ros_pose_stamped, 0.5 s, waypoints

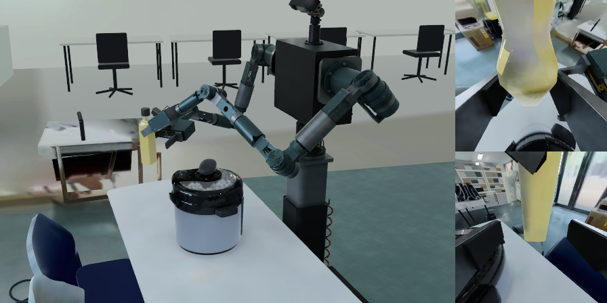R 567 -109 339, 68 70 -22, 71 -70 0, 78. L 605 -63 405, 57 -58 -58, -71 -70 0, 43. Camera 939 1680 966, -32 -88 -34, -94 34 0
right_pose: {position: {x: 0.5668, y: -0.1092, z: 0.3390}, orientation: {x: -0.721, y: -0.300, z: -0.576, w: 0.243}}
right_gripper: {position: 0.0777}
left_pose: {position: {x: 0.6053, y: -0.0628, z: 0.4050}, orientation: {x: 0.821, y: -0.344, z: 0.421, w: 0.176}}
left_gripper: {position: 0.0434}

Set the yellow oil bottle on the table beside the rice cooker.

right_pose: {position: {x: 0.6029, y: -0.0778, z: 0.3300}, orientation: {x: -0.721, y: -0.300, z: -0.575, w: 0.243}}
right_gripper: {position: 0.0779}
left_pose: {position: {x: 0.6053, y: -0.0628, z: 0.4051}, orientation: {x: 0.820, y: -0.344, z: 0.421, w: 0.175}}
left_gripper: {position: 0.0000}
